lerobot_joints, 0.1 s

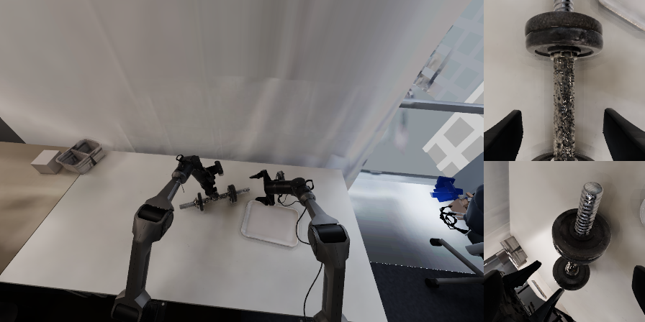R joints 2 127 -97 67 50 16, 506 -57 145, 32 75 -57, -57 -33 -75, 100. L joints -12 131 -119 -22 70 61, 497 137 123, 13 -35 -93, -92 -40 2, 64. Camera -71 -23 942, 68 4 -73, 9 -100 2
{"right_j1.pos": 2.2, "right_j2.pos": 126.8, "right_j3.pos": -97.4, "right_j4.pos": 66.7, "right_j5.pos": 50.0, "right_j6.pos": 15.6, "right_grip.pos": 100, "left_j1.pos": -12.3, "left_j2.pos": 131.2, "left_j3.pos": -118.7, "left_j4.pos": -22.1, "left_j5.pos": 70.3, "left_j6.pos": 61.4, "left_grip.pos": 64}

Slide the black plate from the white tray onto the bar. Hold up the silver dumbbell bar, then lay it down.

{"done": true}
